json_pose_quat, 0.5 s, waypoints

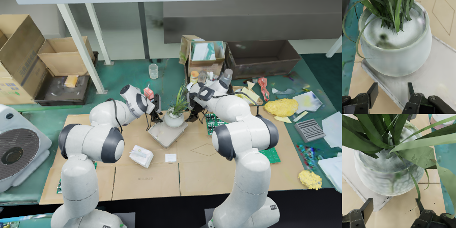R 620 -148 134, 3 51 -86, 100 0 3, 70. L 620 19 129, 2 -51 -86, -100 1 -2, 52. Camera -84 -9 1210, 56 -3 -83, -5 -100 0
{"right": {"position": [0.620, -0.148, 0.134], "rotation": [0.174, -0.680, -0.684, -0.197], "gripper": 0.070}, "left": {"position": [0.620, 0.019, 0.129], "rotation": [0.181, 0.676, -0.687, 0.196], "gripper": 0.052}}

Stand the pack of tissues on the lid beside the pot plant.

{"right": {"position": [0.515, -0.126, 0.196], "rotation": [0.170, -0.723, -0.641, -0.193], "gripper": 0.050}, "left": {"position": [0.522, 0.137, 0.159], "rotation": [0.202, 0.606, -0.752, 0.163], "gripper": 0.050}}
